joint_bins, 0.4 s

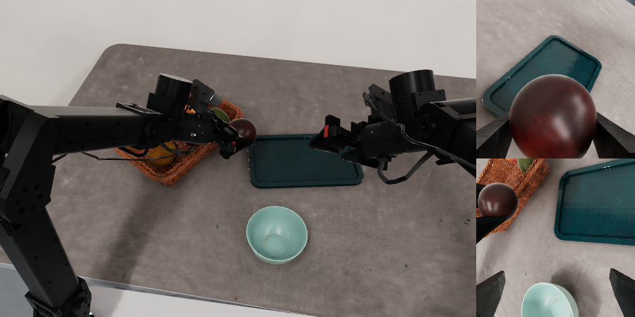R joints 18 84 67 -38 -30 17, 334 -114 191, 32 62 -71, 27 -78 -57, 88. L joints -19 98 58 3 35 6, 393 65 141, 42 -75 -51, -74 -61 28, 59. Camera -135 -2 722, 62 8 -78, 13 -99 0

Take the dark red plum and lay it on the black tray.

134 193 211 65 101 113 255 119 129 115 162 145 155 53
